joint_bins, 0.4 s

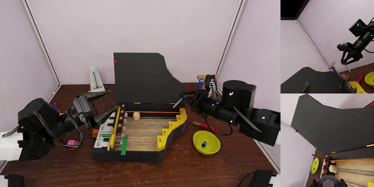R joints 42 53 39 0 5 57, 269 -180 267, 78 58 -24, 18 -57 -80, 31. L joints -57 64 30 53 14 33, 173 73 341, 31 -90 31, -69 -44 -57, 49. Camera -163 -8 630, 78 -1 -62, -2 -100 -1

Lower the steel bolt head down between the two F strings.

152 137 137 142 135 161 0 128 128 128 128 128 128 130
